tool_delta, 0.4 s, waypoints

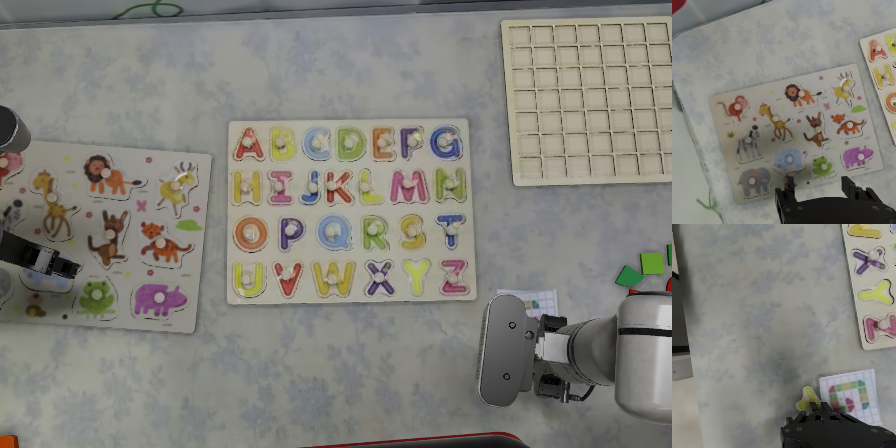R 232 848 19, 0 100 0, 14 0 99, 9. L -312 740 117, 0 100 0, 95 0 -30, 63. Camera 867, 0 98 20, 100 0 0

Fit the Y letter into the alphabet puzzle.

R499497488500500500493 L500500500500500500501
